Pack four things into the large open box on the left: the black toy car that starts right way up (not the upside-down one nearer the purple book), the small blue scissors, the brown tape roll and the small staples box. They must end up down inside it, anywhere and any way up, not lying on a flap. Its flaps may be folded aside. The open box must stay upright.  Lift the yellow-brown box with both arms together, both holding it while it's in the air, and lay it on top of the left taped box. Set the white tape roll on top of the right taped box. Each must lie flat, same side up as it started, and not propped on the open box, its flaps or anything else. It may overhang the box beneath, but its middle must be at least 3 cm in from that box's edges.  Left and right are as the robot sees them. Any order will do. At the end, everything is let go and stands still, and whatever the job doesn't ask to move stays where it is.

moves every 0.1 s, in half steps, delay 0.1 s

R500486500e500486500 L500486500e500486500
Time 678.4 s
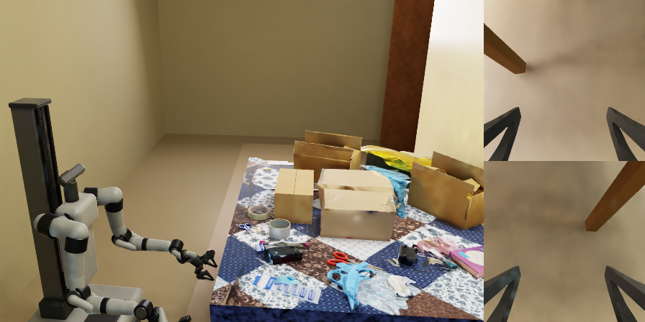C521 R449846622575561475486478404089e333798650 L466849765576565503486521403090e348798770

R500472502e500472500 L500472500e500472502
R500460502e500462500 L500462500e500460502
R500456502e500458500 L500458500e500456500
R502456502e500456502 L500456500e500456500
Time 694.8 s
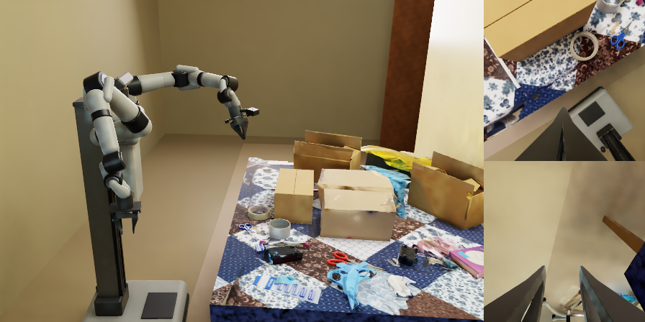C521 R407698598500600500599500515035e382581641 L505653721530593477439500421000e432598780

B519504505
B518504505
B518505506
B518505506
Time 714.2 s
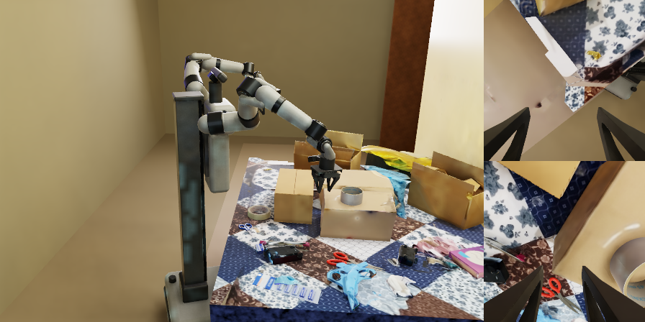C521 R573686652495600506593502536040e507590673 L536658853524594476429500430070e440592842

R393520500509500498500e456472510
R391524499508500500500e459480506
R392526501510500501500
R393526500510502501500
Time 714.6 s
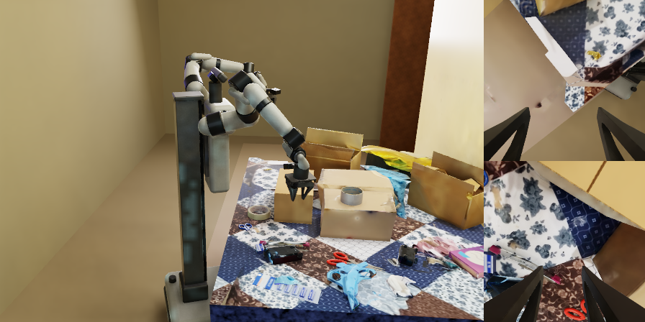C521 R549693651494599513594501535040e500586675 L536658853524594476429500430070e440592842

R391528497510502502500
R393530500510500501500
R392530501510502501500
R392532501510502501500
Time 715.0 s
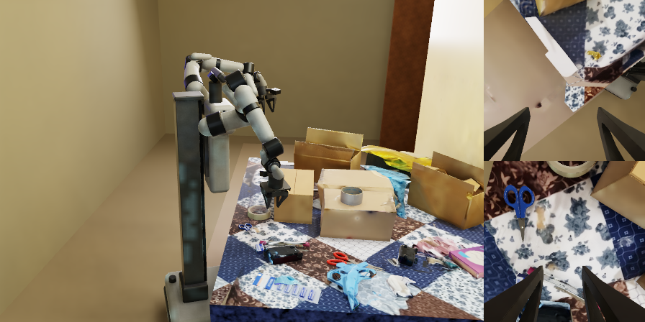C521 R521701649491598519594502534040e496586675 L536658853524594476429500430070e440592842

R415524501508500500500
R434520500506500500500
R472508503
R495500503
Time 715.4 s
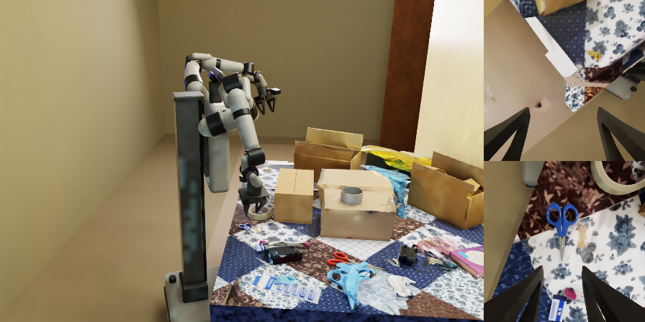C521 R508705649490597523594502533040e494587674 L536658853524594476429500430070e440592842

R506498501
R506498501
R508498502
R506496501
R504496501
R504498501
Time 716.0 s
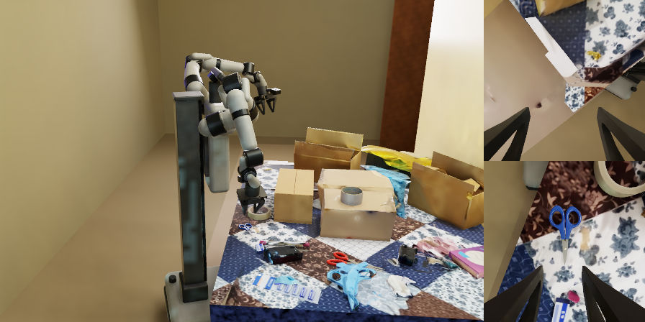C521 R509705649491597523594501533040e494588673 L536658853524594476429500430070e440592842

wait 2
R499522510
R497548520
R495562530504500501500
R486564530505500503500
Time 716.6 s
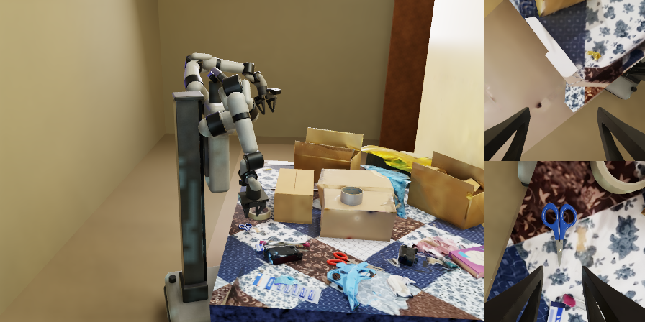C521 R510712651493597523594499533040e495590672 L536658853524594476429500430070e440592842

R489552518
R488542515
R489536512
R487536509
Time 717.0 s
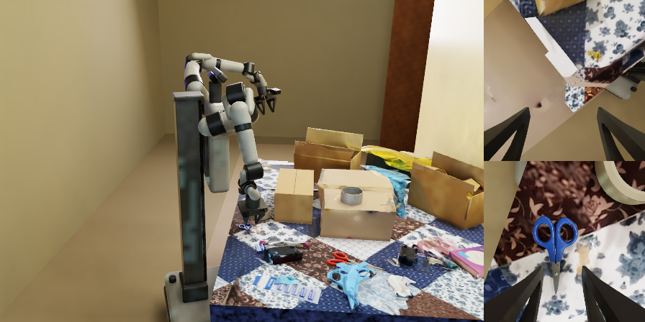C521 R510720654493597524594499533040e497596668 L536658853524594476429500430070e440592842

R490522508
R491508502
R492502498
R492502498
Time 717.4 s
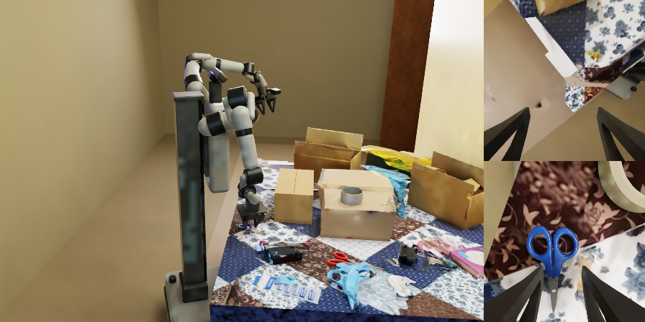C521 R509724656492597525594499534040e498598667 L536658853524594476429500430070e440592842

R493500496
R493500496
R494500499
R494500499
R496500499
hold
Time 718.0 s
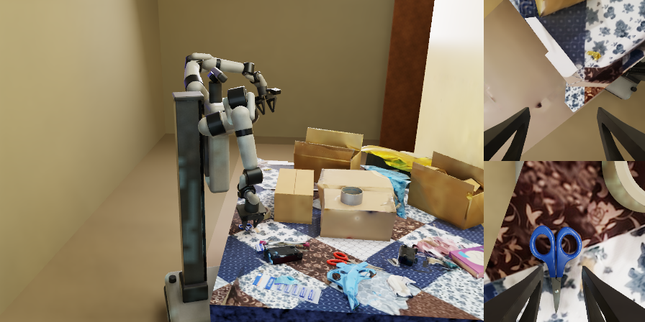C521 R509724656492597525594500534040e498598667 L536658853524594476429500430070e440592842

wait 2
R500504500
R500508500
R500512500
R501514502
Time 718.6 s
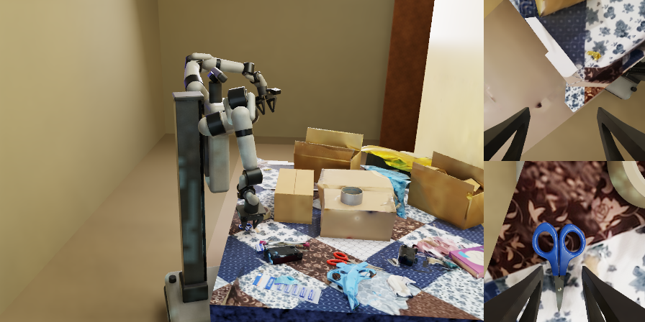C521 R508725655491597524594500533040e499599667 L536658853524594476429500430070e440592842

R503508503500500500460
R503504503500500500460
R505504505502500499473
R504504507502500499483
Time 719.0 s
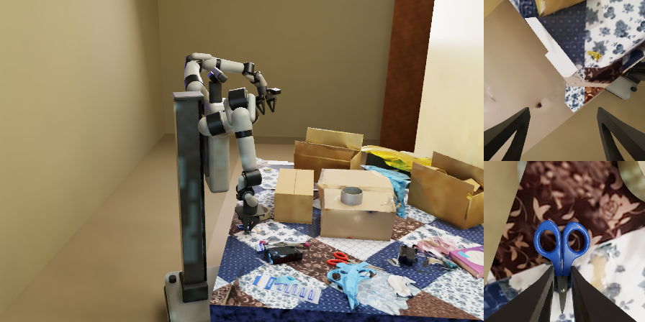C521 R507726654491597523594501533018e499599666 L536658853524594476429500430070e440592842

R505504512502500499483
R506504510502500499483
R506470508
R506434508
R507390504
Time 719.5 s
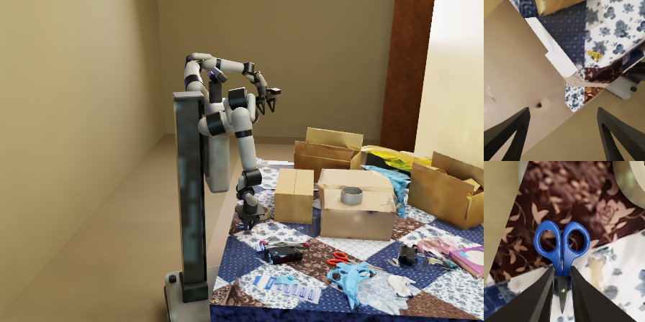C521 R507721657491596526594500533018e497595669 L536658853524594476429500430070e440592842

R507368489
R510382494
R509406498
R506450500
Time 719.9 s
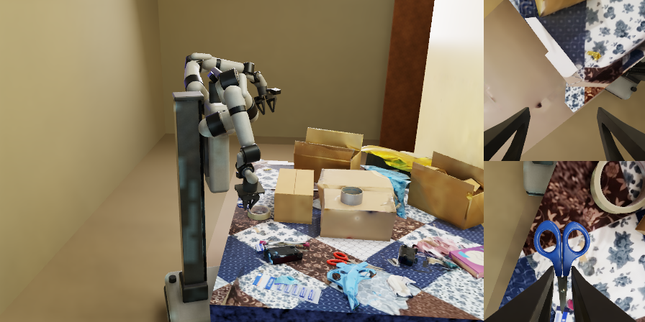C521 R506699654490597523595502532018e491583678 L536658853524594476429500430070e440592842

R509482504
R507498506
R507498506
R507498506
R507498506
R505498503
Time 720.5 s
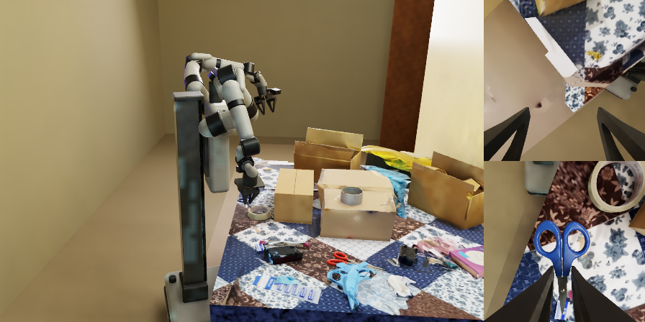C521 R507697654491597523595501532018e488581680 L536658853524594476429500430070e440592842

R503498503
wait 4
Re471502491
Re444508484
Re431514480
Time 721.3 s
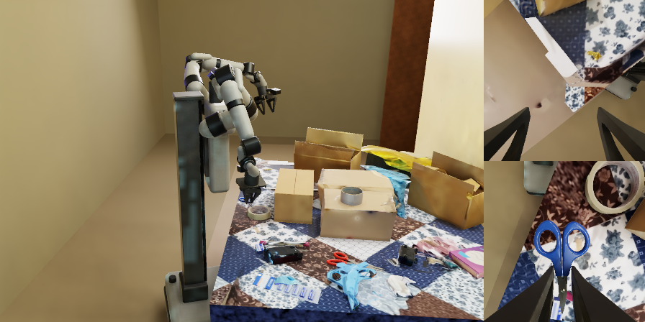C521 R508696655491597523594501533018e484581679 L536658853524594476429500430070e440592842

Re428518482
Re422526480
Re417532479
Re414540480
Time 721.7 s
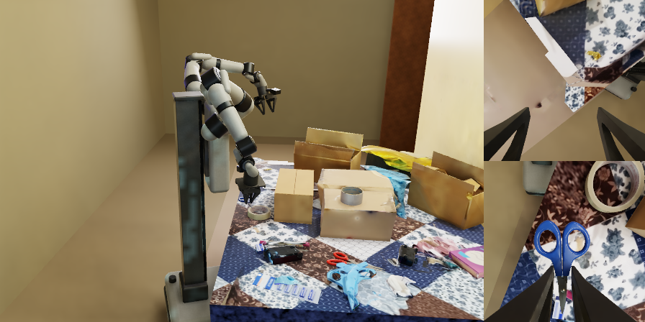C521 R508696655492597523595500532018e473585676 L536658853524594476429500430070e440592842

Re416546481
Re416552483
Re414560482
Re411570484
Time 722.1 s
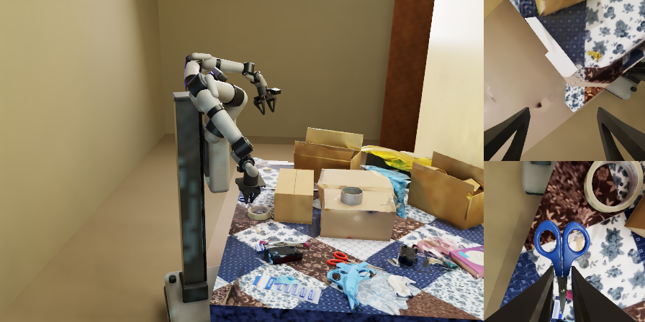C521 R508696655492597524595500532018e462590674 L536658853524594476429500430070e440592842

Re423566487
hold
hold
R496504501e475526494
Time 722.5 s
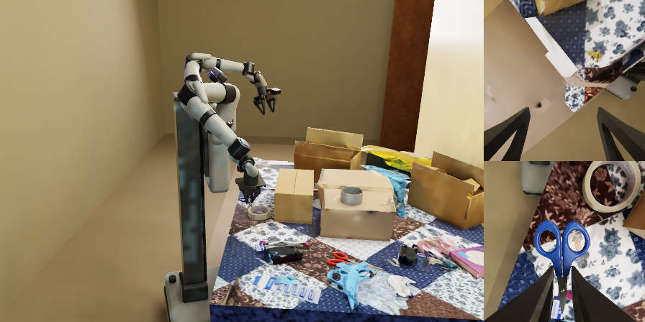C521 R509696655493597524595499532018e454596673 L536658853524594476429500430070e440592842

R494502500e474524496
hold
hold
hold
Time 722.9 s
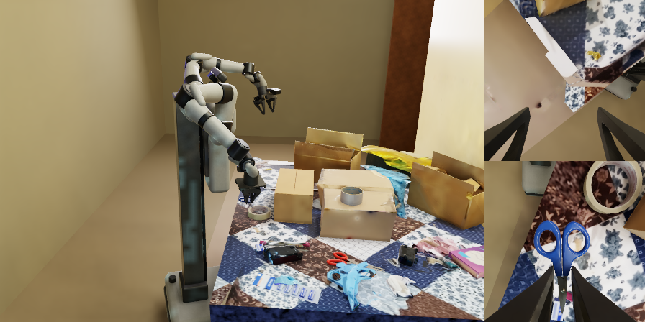C521 R508696655492597524595499533018e452598673 L536658853524594476429500430070e440592842

hold
hold
hold
hold
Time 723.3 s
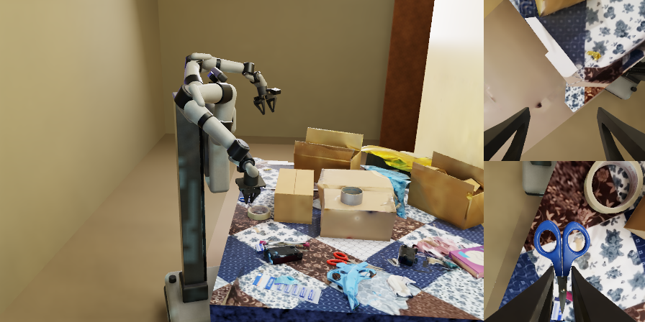C521 R508696655492597524595500533018e451598673 L536658853524594476429500430070e440592842

hold
R500464500
R500428500
R512392509499498498490
R509384521
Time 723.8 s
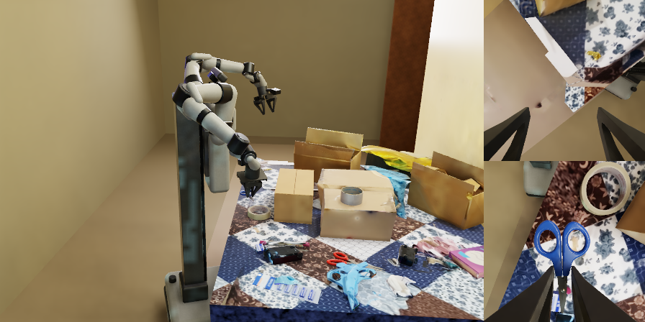C521 R509684656491597524594500534018e449596676 L536658853524594476429500430070e440592842

R536410554497488497490
R556442580495480497490
R572472601497478497490
R579484602495480497490
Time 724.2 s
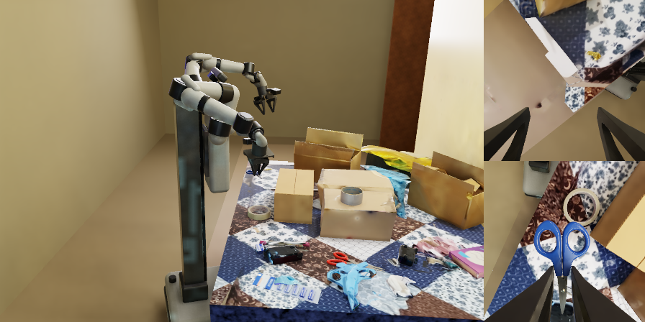C521 R520670670492597521590498543018e447592679 L536658853524594476429500430070e440592842

R581492605495480497490
R583492605495478497490
R582494607495478497490
R582494609497478497490
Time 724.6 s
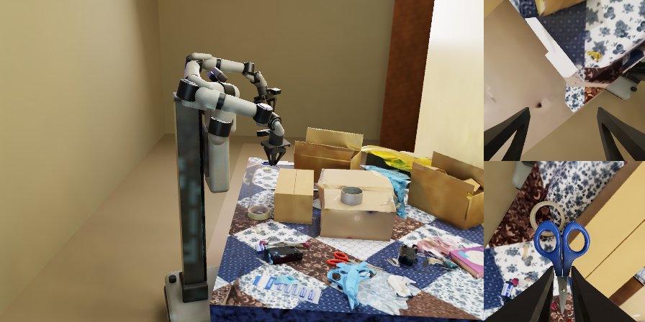C521 R537668691492599515584498554018e458592673 L536658853524594476429500430070e440592842

R581494611497478495490
R580496609497478497490
R579498613497476497490e631528469
R579498613497476497490
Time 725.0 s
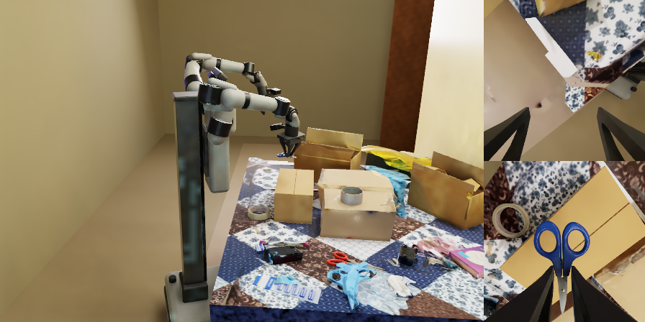C521 R554667712493599512576498565018e480595666 L536658853524594476429500430070e440592842

R583492612495478495490
R586490610495478495490
R581498611497478497490
R579500613497478497490
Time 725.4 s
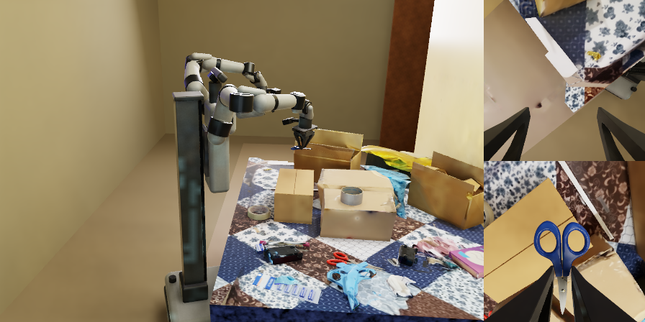C521 R573666736494600507564498577018e510604669 L536658853524594476429500430070e440592842

R581496613495478495490e623536568
R581494613497478495490e611528583
R581488613496478493490
R578488616496476493490
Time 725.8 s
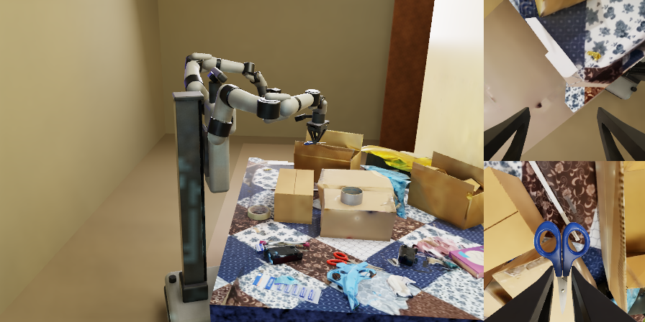C521 R588666754496600503556500583018e531610682 L537658853524594476429500430070e440592842

R580490617497476495490
R576496616497478497490e563510633
R560500598499482498490e539492623
R549488584498484493490
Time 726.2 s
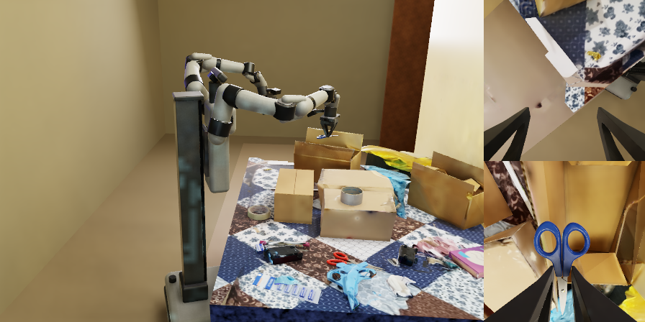C521 R605665775498600499543502590018e545615704 L537658853524594476429500430070e440592842

R528486554501490494490
R507494520
hold
R503498495
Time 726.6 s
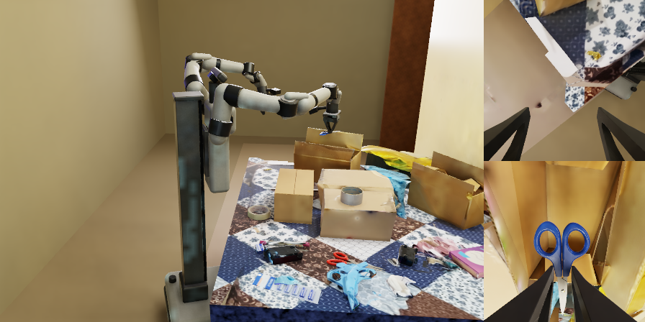C521 R607664782499600500539500592018e547615713 L536658853524594476429500430070e440592842

R503498495
R503498497
hold
hold
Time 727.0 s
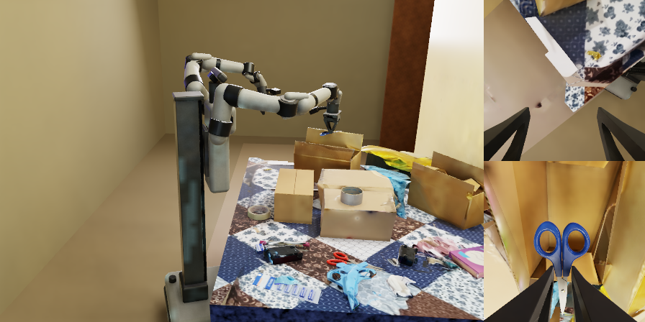C521 R607664781500600500539501592018e547615713 L536658853524594476429500430070e440592842

hold
R504528499
R509558498
R511590497
R509608496e503518519
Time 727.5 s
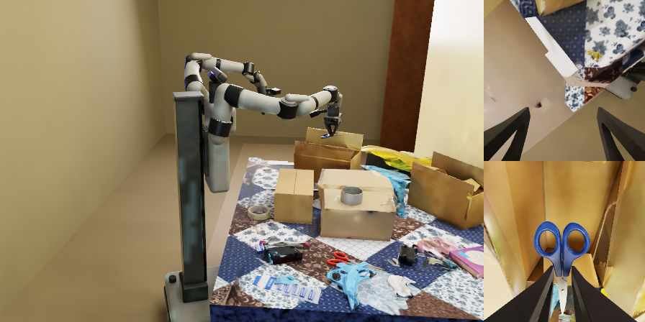C521 R610675780501600500540500592018e548619713 L536658853524594476429500430070e440592842

R505614497e502518523
R500602506
R500590515
R498600508
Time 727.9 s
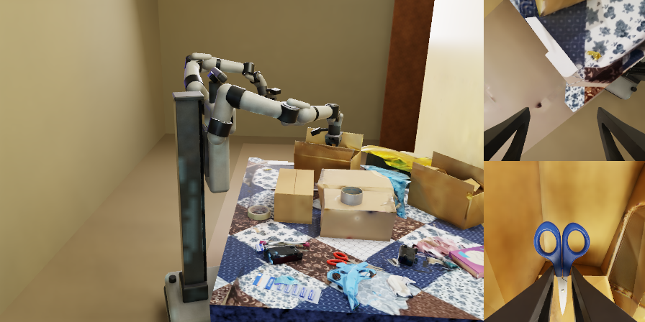C521 R611693780501600500540499592018e549625716 L536658853524594476429500430070e440592842

R494608499
R496602501
R497578505
R494558507
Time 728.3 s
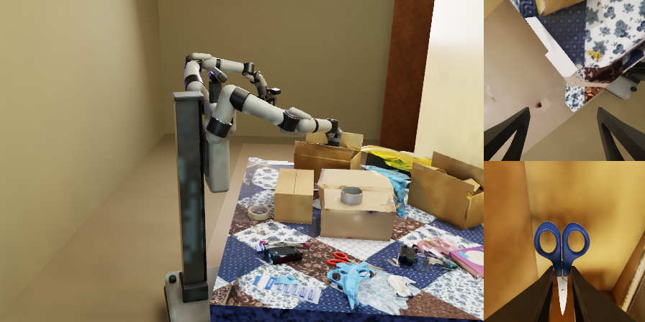C521 R610714779500600499540501591018e550634719 L536658853524594476429500430070e440592842

R496544507
R499540506
R497526505500498500522
R497510505500498500522
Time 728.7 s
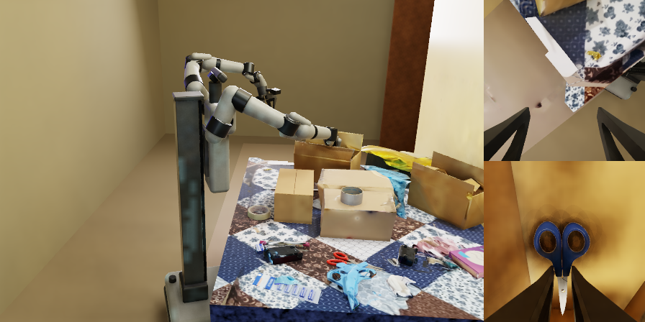C521 R610721779499600499540502592020e550637721 L536658853524594476429500430070e440592842

R500498506502498499518
R501498502
hold
hold
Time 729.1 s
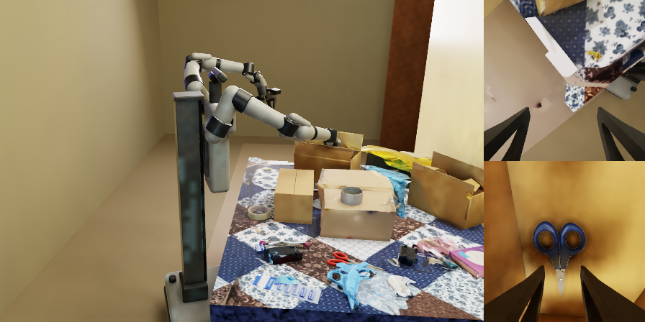C521 R609721780500600500539500592037e550638721 L536658853524594476429500430070e440592842

hold
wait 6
R500464502
R500430502
R502388500
